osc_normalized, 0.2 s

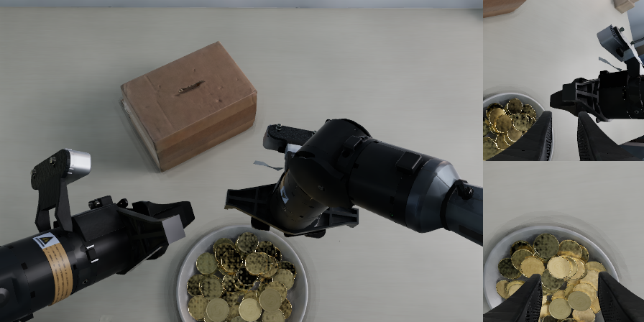R 195 -55 119, 7 13 -99, -7 -99 -14, 42. L 156 70 244, 55 -60 -58, -9 -74 67, 18. Camera 4 -8 663, 47 2 -88, 3 -100 0

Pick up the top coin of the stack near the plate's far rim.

[-0.025, 0.054, -0.061, -0.044, 0.042, -0.003, 0.18, 0.000, 0.002, 0.000, 0.000, 0.000, 0.000, 0.64]
